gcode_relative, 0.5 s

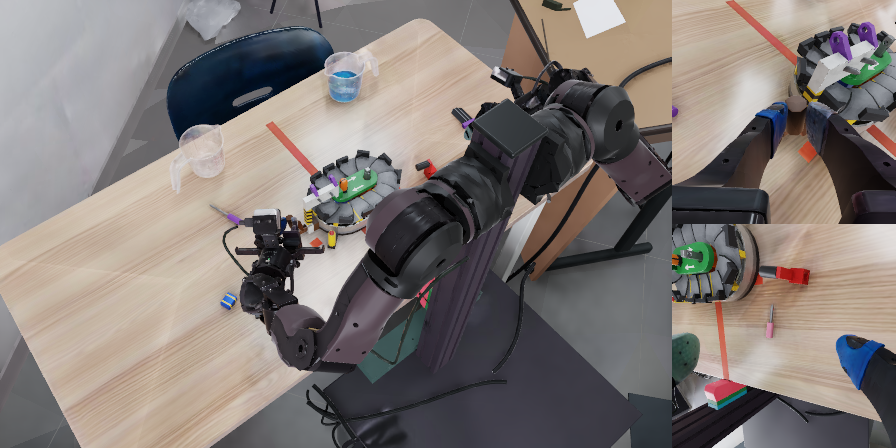R 219 -244 154, 43 49 -76, -4 -83 -56, 92. L 305 158 105, 65 -70 -30, -66 -71 22, 13. Camera -261 462 1105, 43 -31 -85, -59 -81 0

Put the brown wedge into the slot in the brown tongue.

T1 G91 G1 X1.5 Y1.2 Z0.5 A0.4 B-0.4 C-0.3 S92.8
T2 G91 G1 X8.4 Y-13.8 Z-5.8 A5.6 B-7.4 C-4.5 S0.0
